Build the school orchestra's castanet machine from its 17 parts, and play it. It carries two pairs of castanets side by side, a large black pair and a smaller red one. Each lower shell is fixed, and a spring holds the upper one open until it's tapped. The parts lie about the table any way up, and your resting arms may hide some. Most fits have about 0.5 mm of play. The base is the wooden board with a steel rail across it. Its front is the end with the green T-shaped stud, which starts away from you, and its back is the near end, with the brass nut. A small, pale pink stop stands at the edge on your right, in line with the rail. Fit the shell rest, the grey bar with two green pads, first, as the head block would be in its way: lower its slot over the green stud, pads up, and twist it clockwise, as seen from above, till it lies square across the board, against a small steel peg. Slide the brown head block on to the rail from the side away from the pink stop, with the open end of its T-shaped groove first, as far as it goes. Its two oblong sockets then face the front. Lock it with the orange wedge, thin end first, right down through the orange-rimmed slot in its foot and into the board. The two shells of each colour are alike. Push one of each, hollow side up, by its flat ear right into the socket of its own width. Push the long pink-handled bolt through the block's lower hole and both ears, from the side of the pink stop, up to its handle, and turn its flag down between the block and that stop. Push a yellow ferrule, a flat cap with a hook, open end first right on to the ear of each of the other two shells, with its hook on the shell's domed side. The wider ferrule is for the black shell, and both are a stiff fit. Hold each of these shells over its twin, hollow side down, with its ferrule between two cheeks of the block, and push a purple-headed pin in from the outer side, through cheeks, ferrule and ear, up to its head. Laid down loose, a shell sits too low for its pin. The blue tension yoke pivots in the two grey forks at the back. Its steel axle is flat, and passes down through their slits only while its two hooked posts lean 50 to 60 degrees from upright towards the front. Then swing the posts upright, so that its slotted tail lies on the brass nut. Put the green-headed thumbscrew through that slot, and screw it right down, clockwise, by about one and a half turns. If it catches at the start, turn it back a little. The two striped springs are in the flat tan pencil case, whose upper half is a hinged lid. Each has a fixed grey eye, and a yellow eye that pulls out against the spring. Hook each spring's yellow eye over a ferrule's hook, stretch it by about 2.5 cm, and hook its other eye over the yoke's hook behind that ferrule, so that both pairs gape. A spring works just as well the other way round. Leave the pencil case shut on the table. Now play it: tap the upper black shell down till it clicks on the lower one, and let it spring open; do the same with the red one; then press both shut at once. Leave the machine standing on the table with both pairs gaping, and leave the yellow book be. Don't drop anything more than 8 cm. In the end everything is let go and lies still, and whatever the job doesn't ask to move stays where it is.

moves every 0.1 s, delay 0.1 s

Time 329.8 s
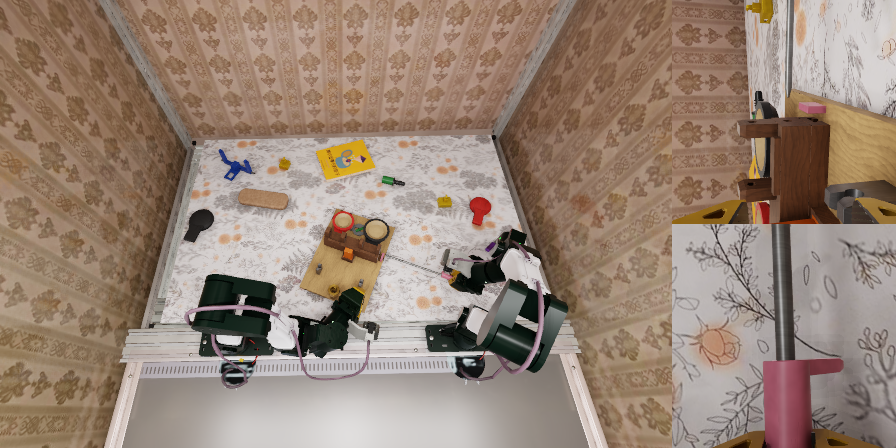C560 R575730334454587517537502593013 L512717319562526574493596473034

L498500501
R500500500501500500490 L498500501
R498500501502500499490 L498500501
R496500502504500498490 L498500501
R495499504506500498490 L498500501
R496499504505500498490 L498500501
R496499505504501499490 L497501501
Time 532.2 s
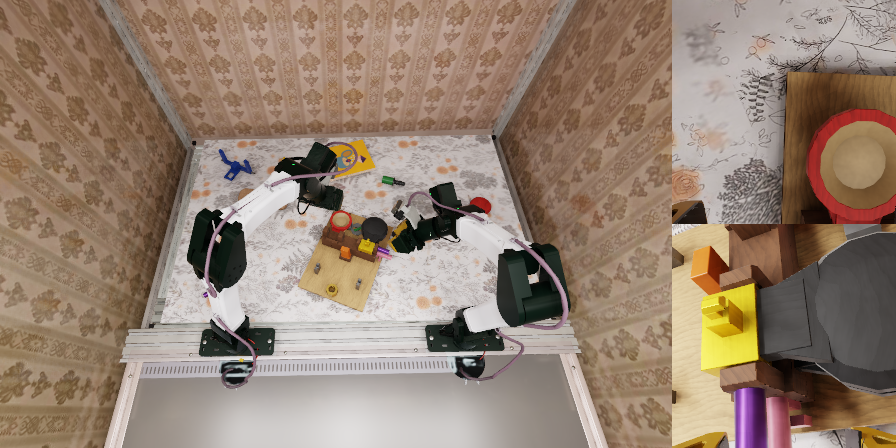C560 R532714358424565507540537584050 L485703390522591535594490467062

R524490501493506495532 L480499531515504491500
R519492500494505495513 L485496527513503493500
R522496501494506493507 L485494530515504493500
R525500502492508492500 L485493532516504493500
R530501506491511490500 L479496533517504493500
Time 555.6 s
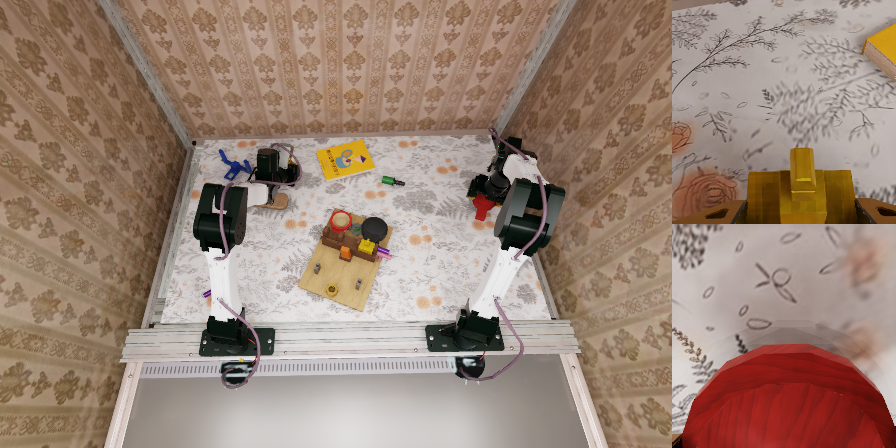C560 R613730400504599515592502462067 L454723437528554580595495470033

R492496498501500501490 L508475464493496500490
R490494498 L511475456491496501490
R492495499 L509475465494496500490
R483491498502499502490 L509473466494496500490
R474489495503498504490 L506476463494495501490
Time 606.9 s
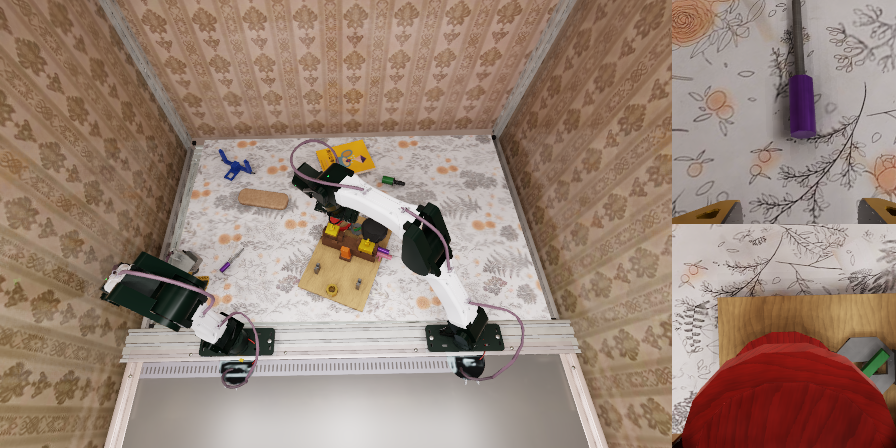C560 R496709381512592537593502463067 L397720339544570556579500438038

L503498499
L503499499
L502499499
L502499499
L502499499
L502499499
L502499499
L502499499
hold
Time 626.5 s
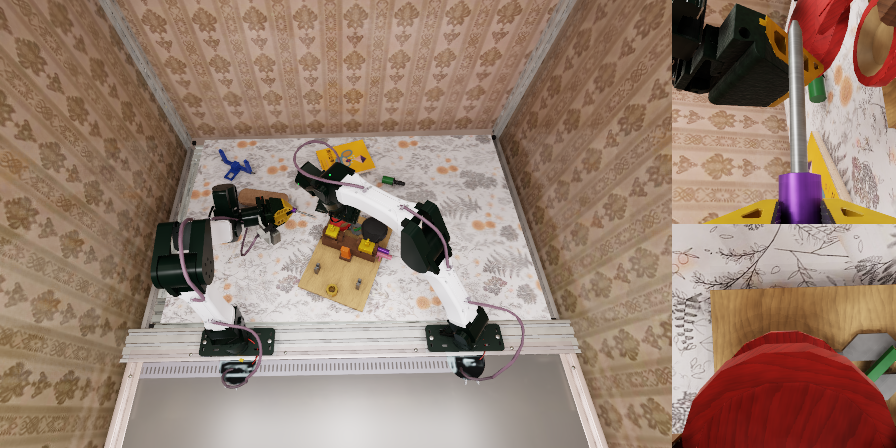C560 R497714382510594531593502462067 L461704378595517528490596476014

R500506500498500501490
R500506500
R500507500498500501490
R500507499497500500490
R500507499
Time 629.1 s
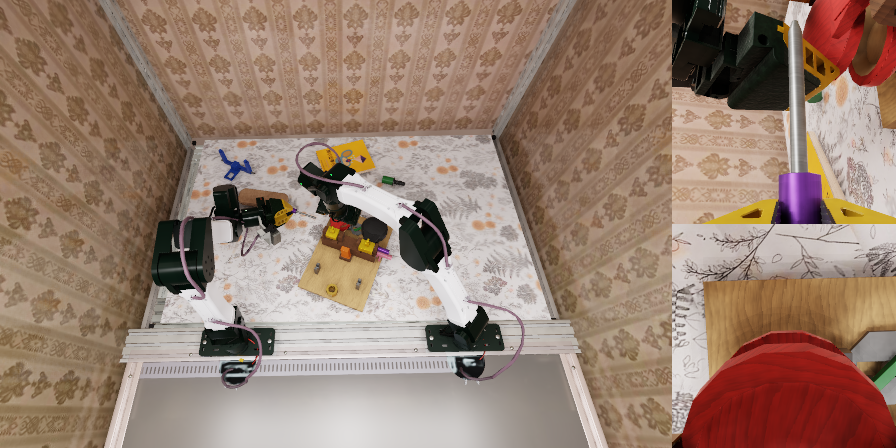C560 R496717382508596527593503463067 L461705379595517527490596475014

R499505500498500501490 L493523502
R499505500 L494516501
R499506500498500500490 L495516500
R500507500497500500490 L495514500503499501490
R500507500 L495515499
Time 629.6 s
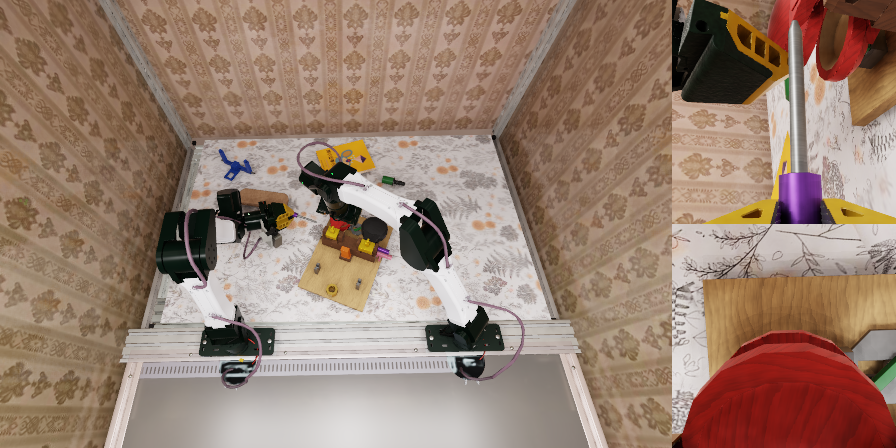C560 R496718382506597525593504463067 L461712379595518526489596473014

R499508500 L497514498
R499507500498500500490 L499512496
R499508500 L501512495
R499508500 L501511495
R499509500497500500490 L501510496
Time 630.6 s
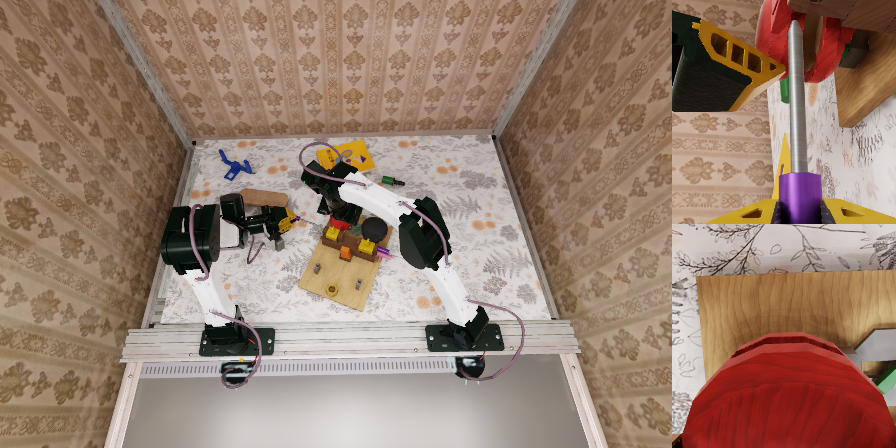C560 R496720382505597522592504462067 L462716379595516527490597477014

R499506500 L499507498497498501490
R499506500 L499507498497498501490
R499506500 L499507498497498501490
R499506500 L499507498497498501490
R499505500 L499507498497498501490
R499504500 L499506498497498501490
R499503500 L499504500498498501490
R500502500 L499503501
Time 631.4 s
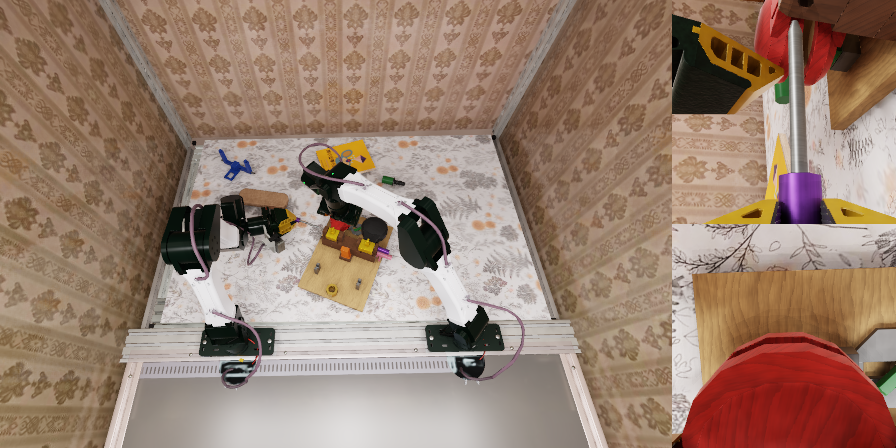C560 R496721382505598521593503462067 L462717378595517527490596475014

R499502500 L499502501
R499502500
R499502500
R499502500
R499502500
R499502500
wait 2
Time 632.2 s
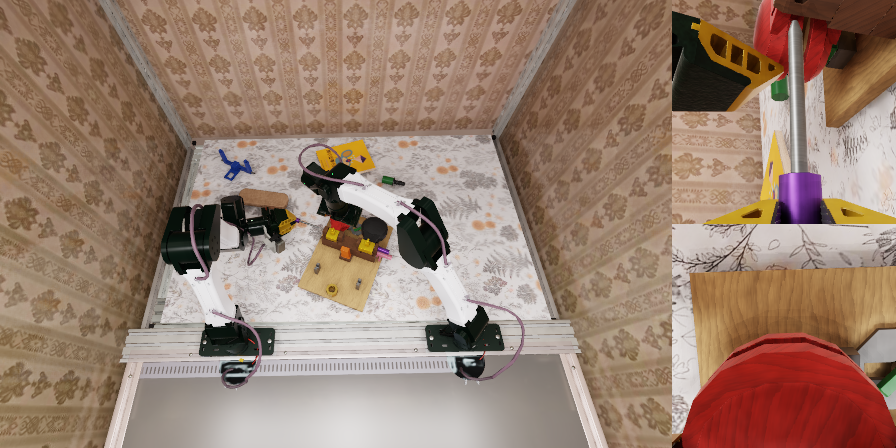C560 R496721382505598521593503462067 L462718378594518528489596474014

hold
hold
L501500500
L502500499
L504501498
L506502498
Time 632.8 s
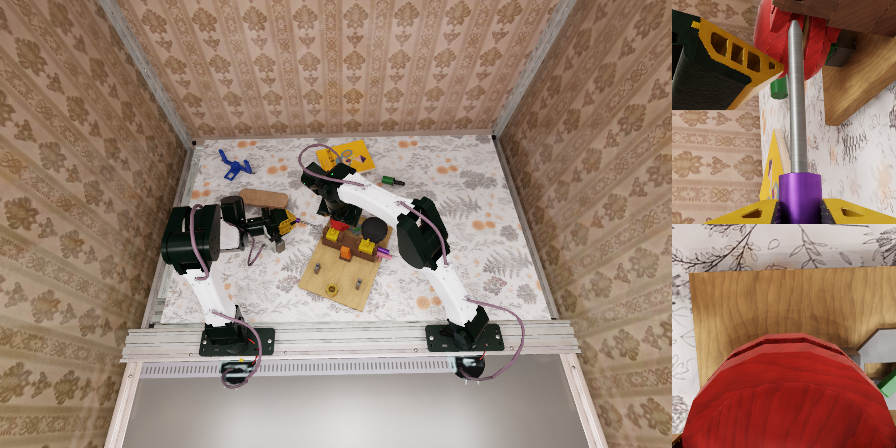C560 R496722382505598521593503462067 L462718378594518528489596474014

L507501498
L506501499
L505500500
L504499500
L503499500
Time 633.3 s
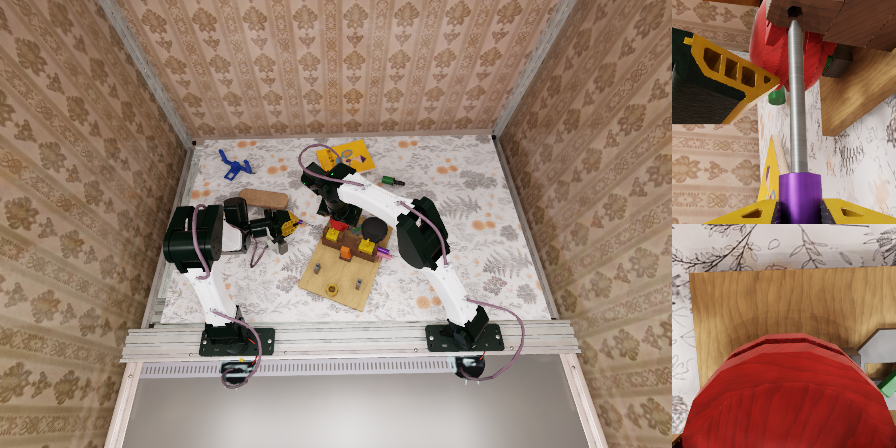C560 R496722382505598521593503462067 L464719377594518528489596474014

L503499500
L502499500
hold
hold
hold
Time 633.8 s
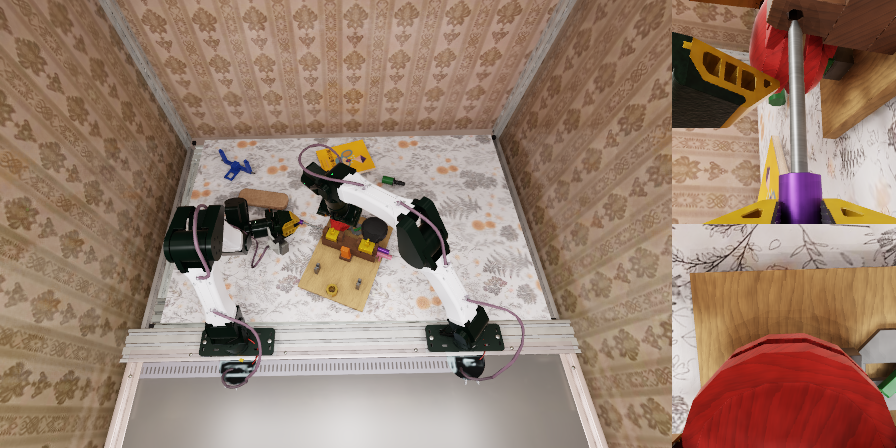C560 R496722382505598521593503462067 L465719377594518528489596474014

hold
L502500500
L502500499
L502500499
L503500499
L503499499
L503499499
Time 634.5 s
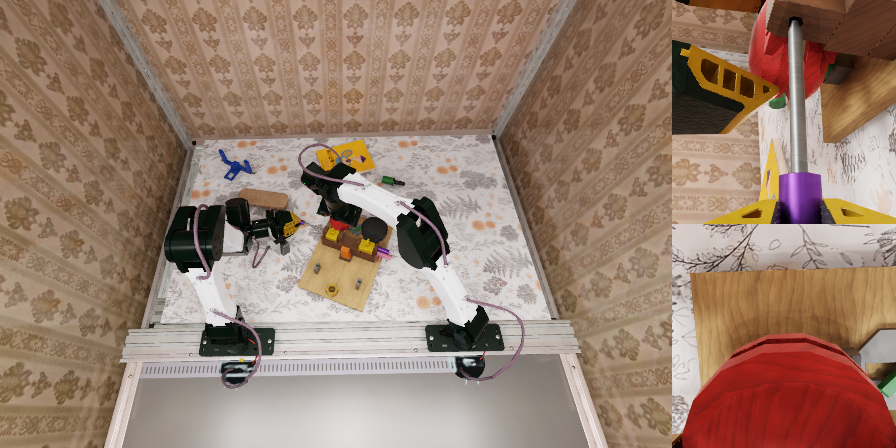C560 R496721382505598521593503462067 L465719377594518528489596474014

L502499500
L502499500
L502499500
hold
hold
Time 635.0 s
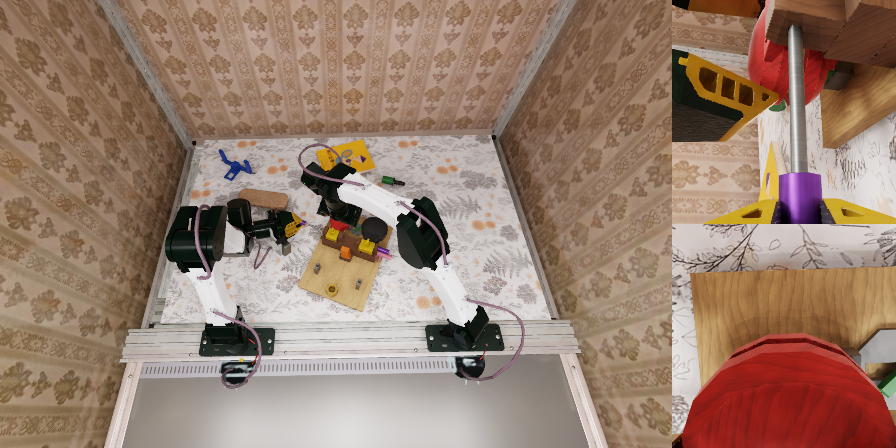C560 R496721382505598521593503462067 L466719376594518528489596474014

hold
hold
L501500500500500500507
L501500499
L503500498
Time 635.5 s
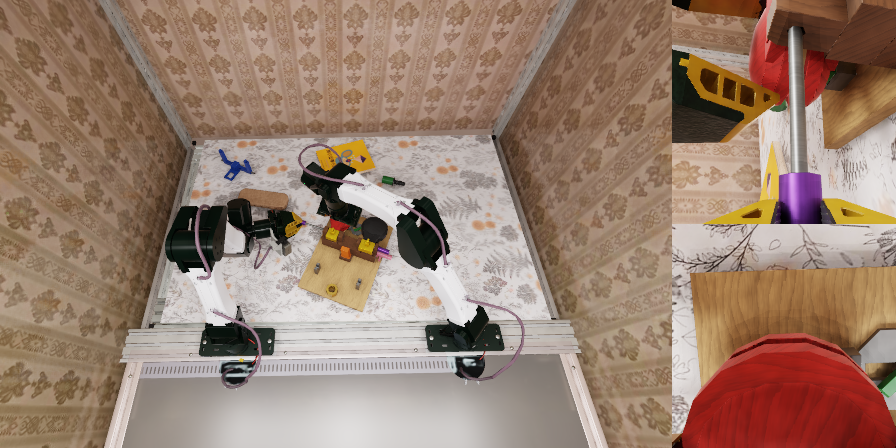C560 R496721382505598521593503462067 L467719376594518528489596474014

L504499498
L505499498500499500500
L505499497
L505499497
L505499497
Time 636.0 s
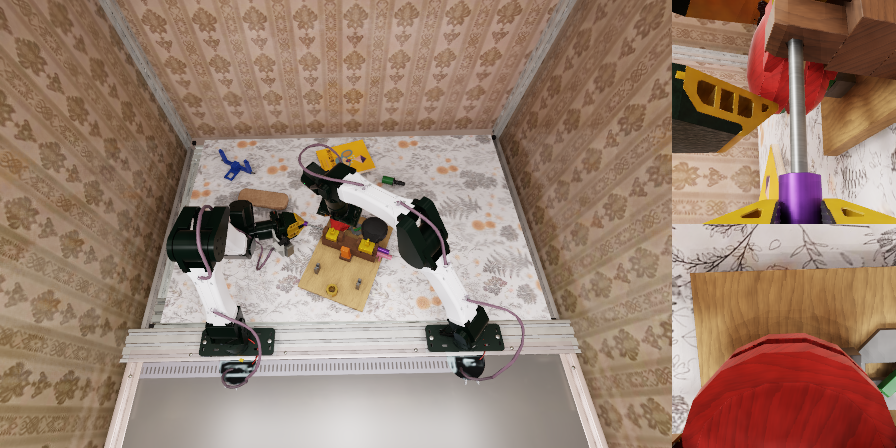C560 R496721382505598521593503462067 L468719376594518529489596474014

L506499497
L506499497
L506499497
L506499497
L507499497
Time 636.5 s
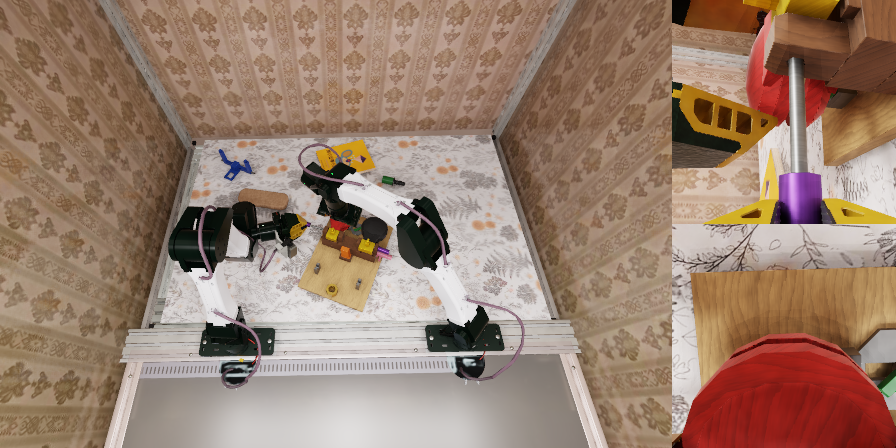C560 R496721382505598521593503462067 L470719375594518529489596474014

L508499497
L506499497
L505499498
L502499499
hold
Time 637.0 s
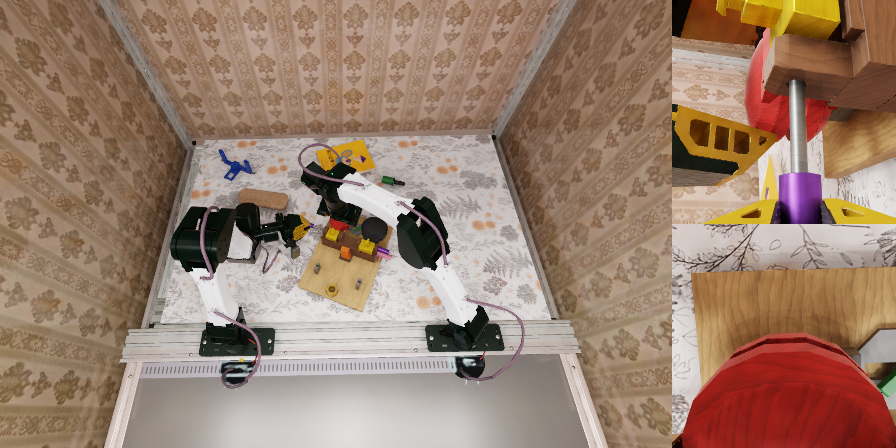C560 R496721382505598521593503462067 L473719374594519529489596474014

hold
hold
L502499499501500500508
L505499498
L508499497
L511499496
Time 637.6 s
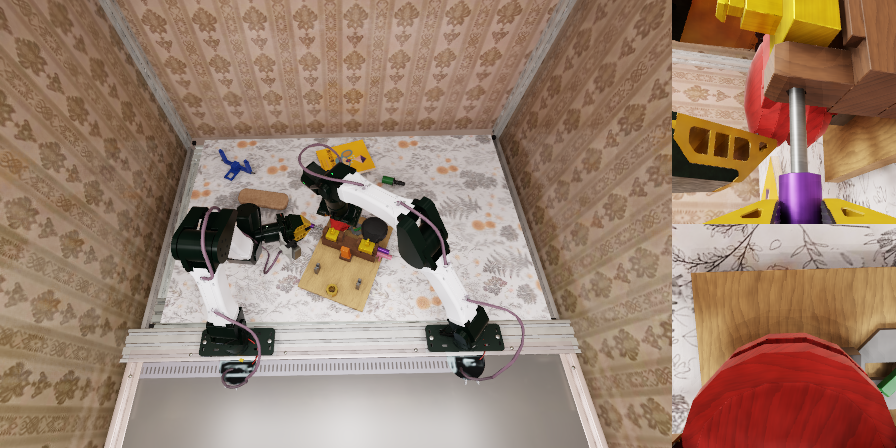C560 R496721382505598521593503462067 L474719373594519529489596474014

L512499495
L512500495
L508500497
L507500497
L507500497
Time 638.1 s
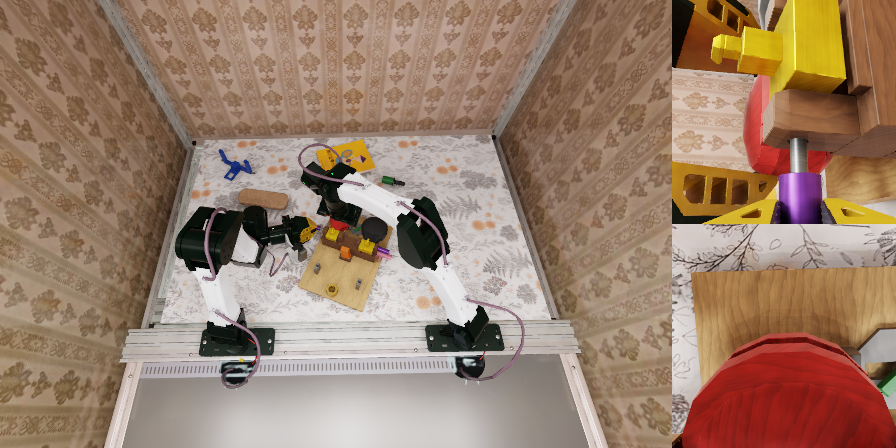C560 R496721382505598521593503462067 L478719372594519529489596474014

L506500498
L507500497
L509500496
L510499496
L512499495
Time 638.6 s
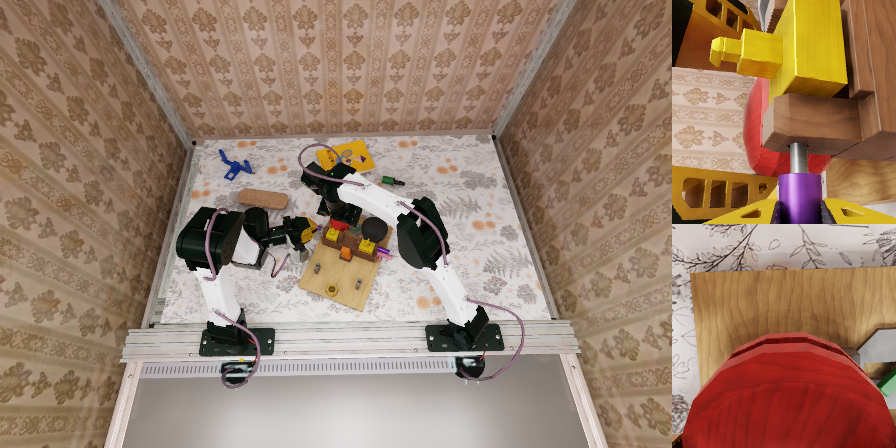C560 R496721382506598521593503462067 L479719371593519531489596474014

L511500495
L507500497
L503500498
L503500498
L503500498
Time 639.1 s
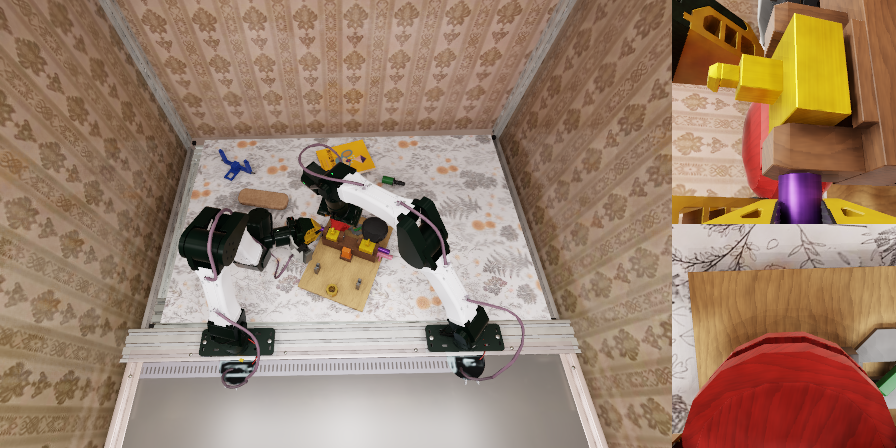C560 R496721382506598520593503462067 L481719371593519530489596474014

L503500498
L503499498
L503500498
L503500498
L503500498
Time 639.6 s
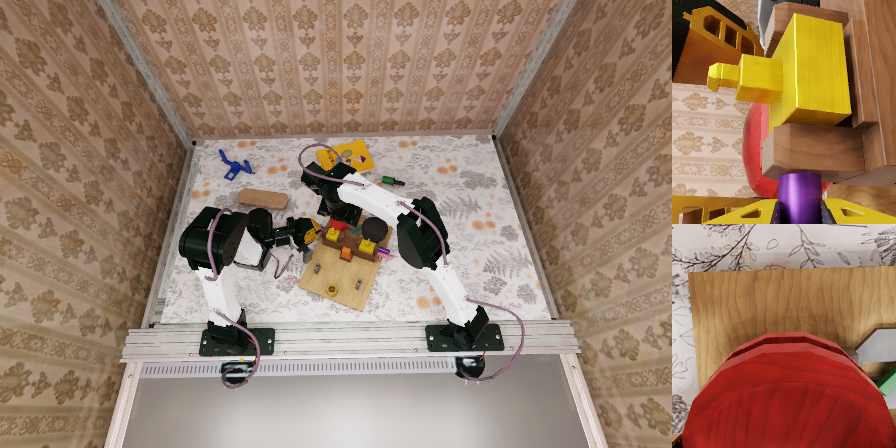C560 R496721382506598520593503462067 L481719371593519530489596474014

L503499498
L503499498
L503500498
L503499498
L503499498
L500500500
L498500501500499500500
L498500501500499500526
L498500501500499500526
L498500502500499500514
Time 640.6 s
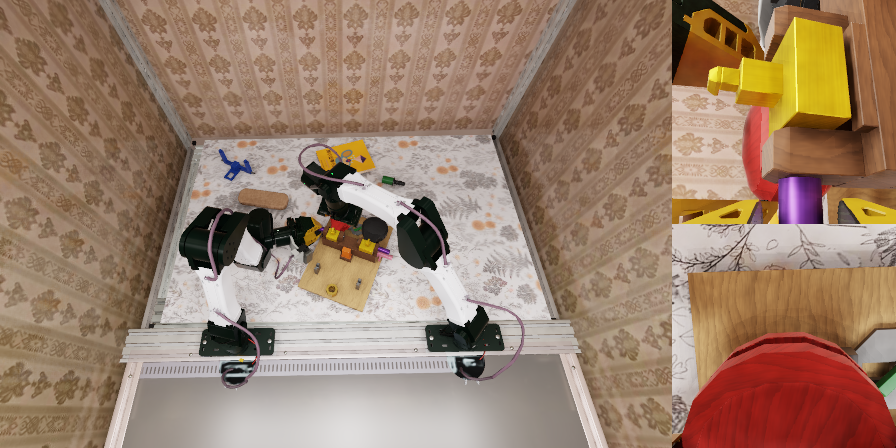C560 R497721382506598521593502462067 L481719370594519530489596474032

L497500503
L497500503
L497500503
L497500503
L497500503
L497500503
L497500503
L497500503
L498500502
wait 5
R500500500499500500517 L493498497
R501500500499500500517 L487497493
R500500500500500500515 L484495488
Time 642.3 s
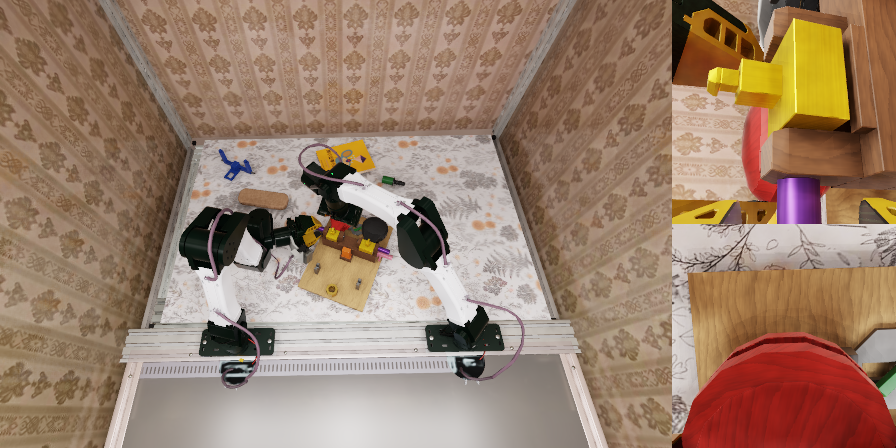C560 R496721382506598521593503462075 L480719370593519531489596473039

L486490485502502500500
L490486484504504500500
L492487485504505499500
L494491486502505499500
L495492486501505500500
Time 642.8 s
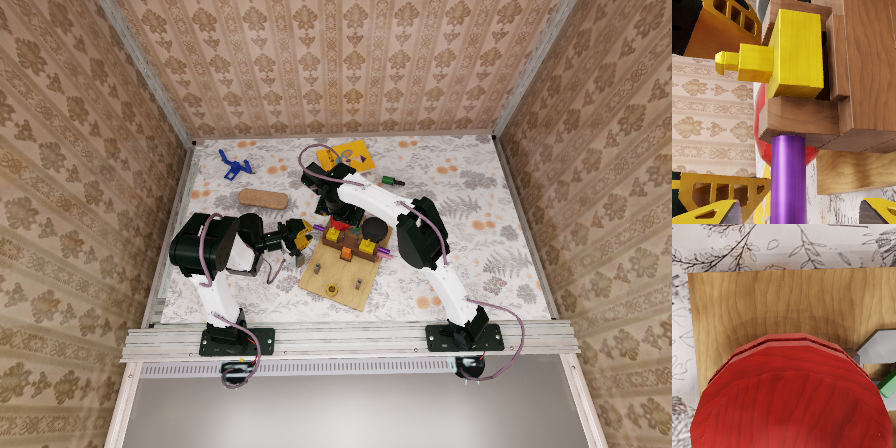C560 R496722382506598521593503462083 L475718367592520534490596473039

L495491486502505500500
L495490487502504499500
L496493487501504499500
L498494488501504499500
L500493491502505499500
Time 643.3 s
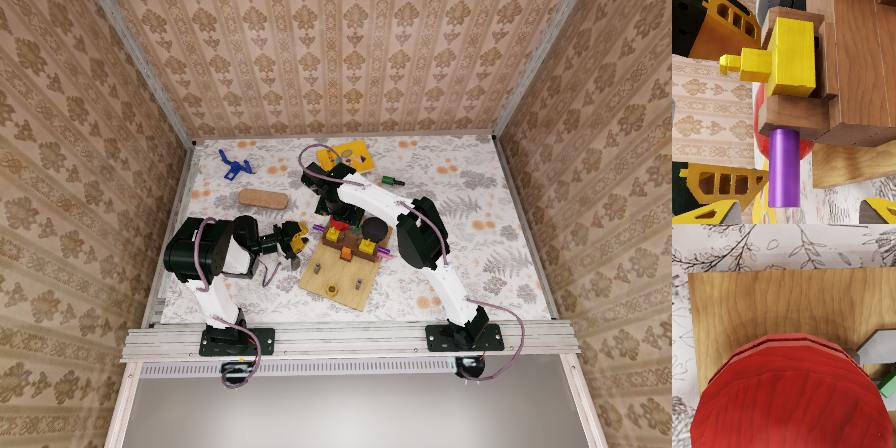C560 R496722382506598521593503462083 L472718365592520534489595472039

L501493493502505499500
L501493493502504500500
L502493494502504500500
L502493494502504499500
L502493494502504499500
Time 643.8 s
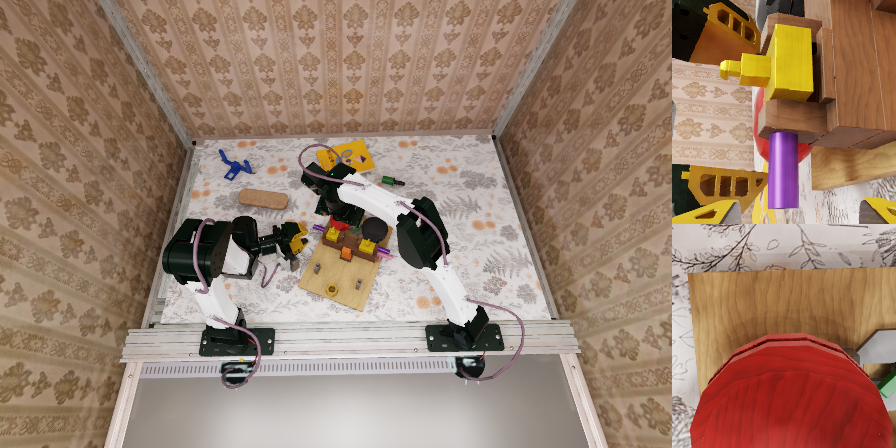C560 R496722382506598521593503462083 L472717364592520533489595472039

L502493494502504499500
L502493494502504499500
L502493494502504499500
L502493494502504499500
L501494495501503499500
L501497496
L500500498
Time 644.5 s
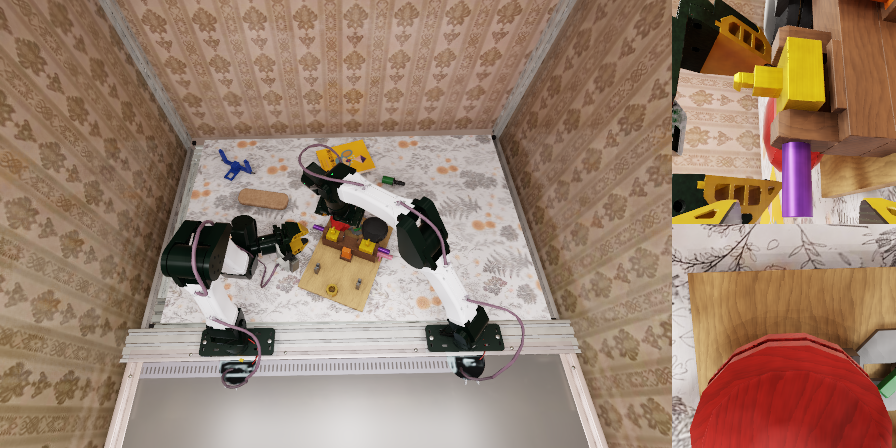C560 R496722382506598521593503462083 L472716363593519531489596474039

hold
hold
hold
hold
hold
R500499499 L496501502498499500495
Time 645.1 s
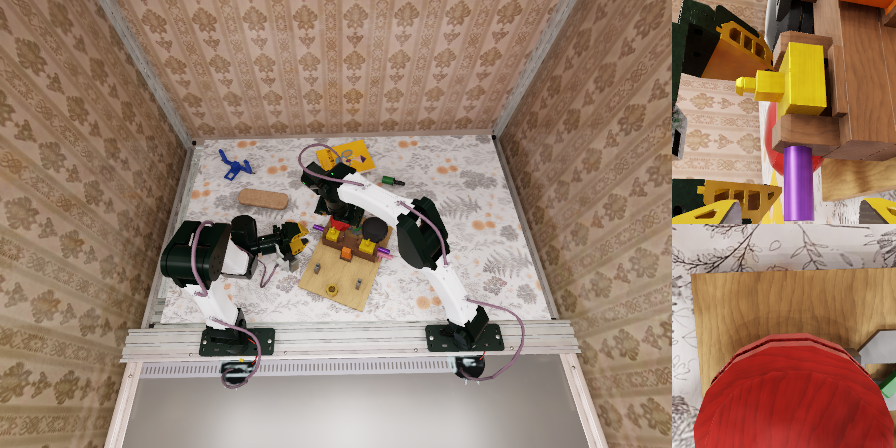C560 R496721382505598521593503462083 L472716363594518530489596474039

R500497499 L493500505496497500495
R499493497 L485499512492494500500
R499489496 L480497519489491499500
R500482492 L474495526485488498500
R502477489497500498500 L471495531481487497500
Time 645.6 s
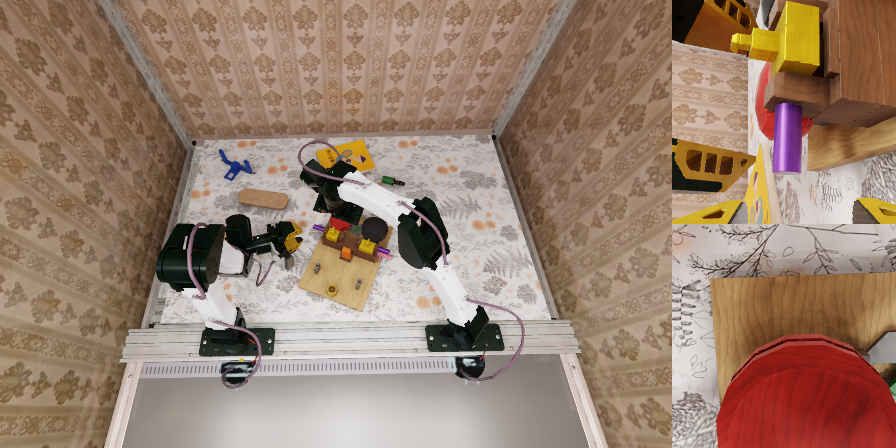C560 R495718383503597523592506462083 L467716366591521536491594466035

R503474486497500497500 L468495532479486497500
R504475484496499497500 L468497531477485496500
R506484483495499495500 L468498529476484495500
R507492484494500495500 L468500529475484495500
R507500487495500495500 L466499531476482495500
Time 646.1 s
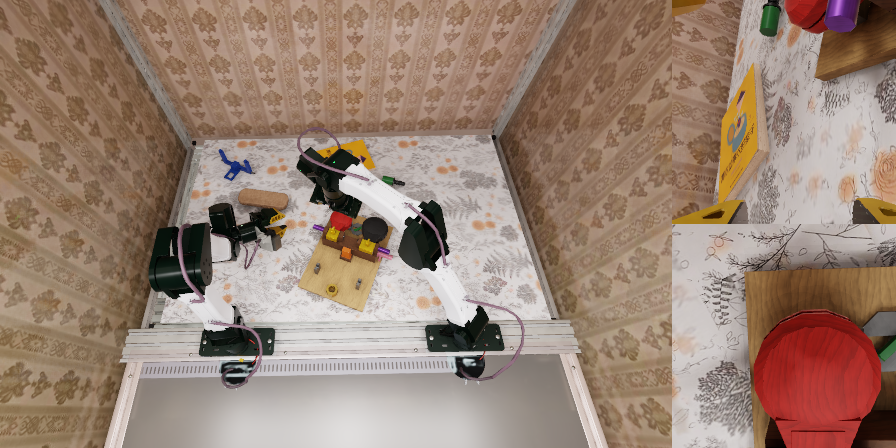C560 R494706382501597525592509462083 L454714377585527546503584446035

R506508489494500494500 L465499533476481495500
R505512490495499495500 L465501532476481495500
R504511492495499495500 L464503532476480494500
R503511492496499496500 L463505533475480494500
R503510492496499496500 L463509532474479493500
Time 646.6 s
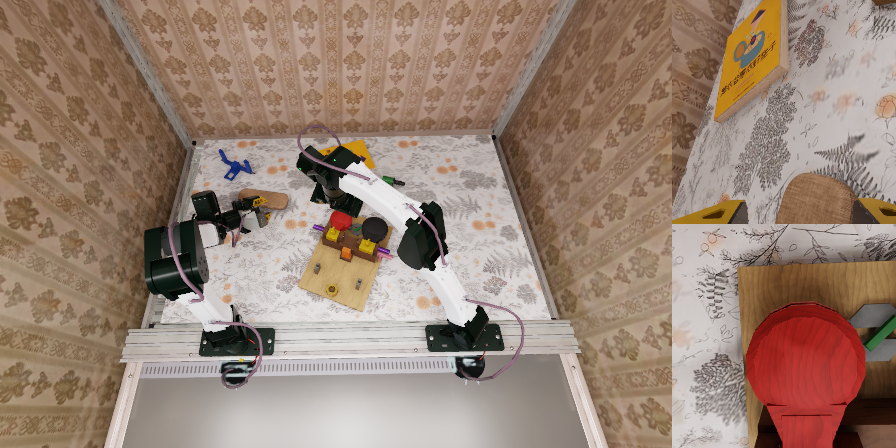C560 R495704381502597524592507462083 L440711388576533556521569431035

R503510492496499496500 L463510533474479493500
R503510493496499496500 L462510532475479493500
R503510492496499496500 L462509532476479492500
R503510493496499496500 L461509532476478492500
R502510493496499496500 L461509531476478492500
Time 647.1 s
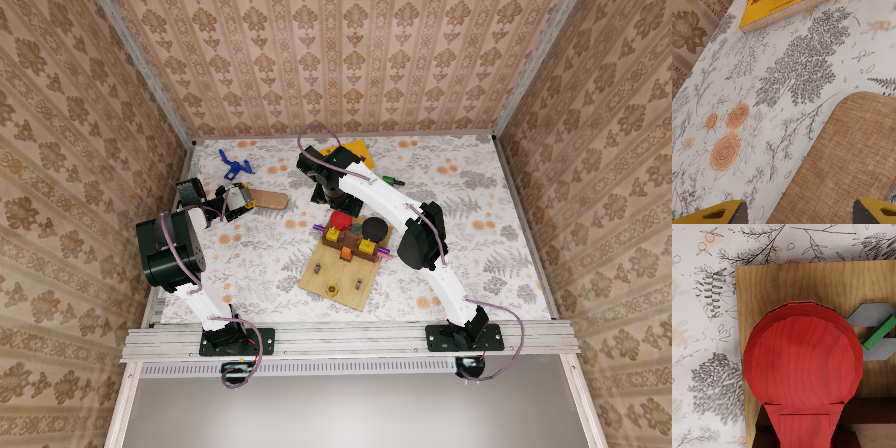C560 R495704381502597523592507462083 L427710400566541563543549424035

R502510493496499496500 L461509532476477492500
R502510493497499497500 L461509531477477491500
R502510493497499497500 L461510530477477491500
R502510493497499497500 L461511530478477491500
R502509494497499497500 L460510530478476491500
